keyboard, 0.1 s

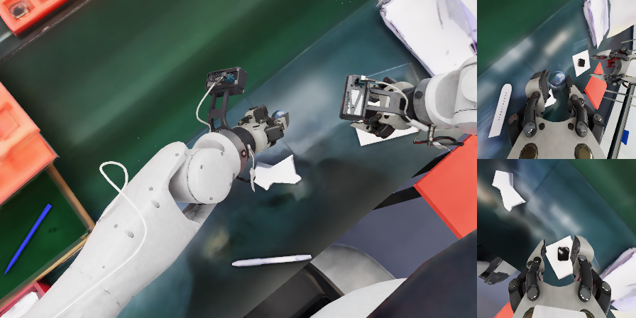R 220 826 247, -52 84 16, 17 -8 98, 49. L 68 815 226, 55 65 52, 79 -61 -7, 28. Camera 909, 0 98 19, 100 0 0

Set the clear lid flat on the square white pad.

R> a13 r6 s2 i1 j3 L> d6 f2 w5 x28
